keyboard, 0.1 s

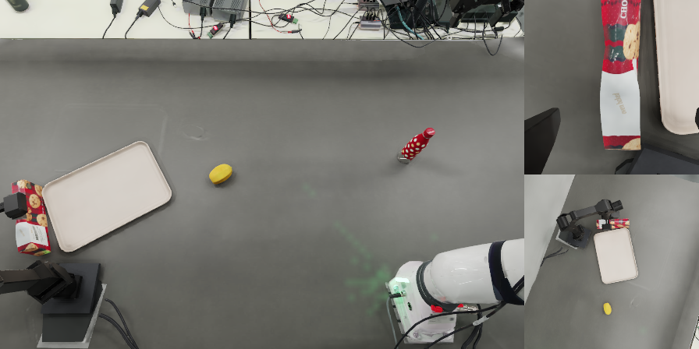R -708 884 233, 0 100 0, 93 0 37, 86. Camera 1032, 1 92 40, 100 -1 0

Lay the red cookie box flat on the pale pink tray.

> a1 f4 w2 i2 j1
